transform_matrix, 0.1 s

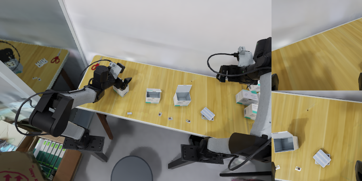R 276 -349 310, 46 2 -89, 1 -100 -2, 98. L 366 139 142, 74 -55 -37, -60 -80 0, 96. Camera -156 41 862, 51 2 -86, 9 -100 2
right matrix: 0.886 0.009 0.463 0.276 -0.003 -1.000 0.024 -0.349 0.463 -0.023 -0.886 0.310; gripper: 0.098
left matrix: 0.300 -0.597 0.744 0.366 -0.223 -0.802 -0.554 0.139 0.928 0.000 -0.373 0.142; gripper: 0.096

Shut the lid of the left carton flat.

right matrix: 0.886 0.009 0.463 0.276 -0.002 -1.000 0.025 -0.349 0.463 -0.023 -0.886 0.310
left matrix: 0.296 -0.596 0.747 0.370 -0.220 -0.803 -0.554 0.135 0.930 -0.001 -0.369 0.154; gripper: 0.093
